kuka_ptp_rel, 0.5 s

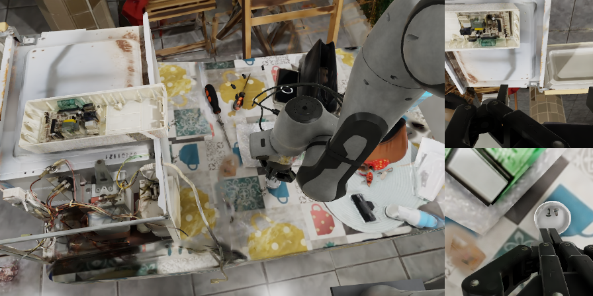R joints 11 42 1 -138 -49 180 -71, 391 -196 57, 0 1 -100, -77 -64 -1, 6. L joints 3 -62 8 -161 2 127 6, 352 402 582, 49 -2 -87, 0 100 -2, 89. Camera 65 10 904, 45 -8 -89, -9 -100 4

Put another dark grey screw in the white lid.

R: PTP_REL {A1 2.23, A2 2.26, A3 -2.94, A4 0.37, A5 0.23, A6 2.42, A7 2.26}
R: GRIP(0.2)
L: GRIP(88.7)
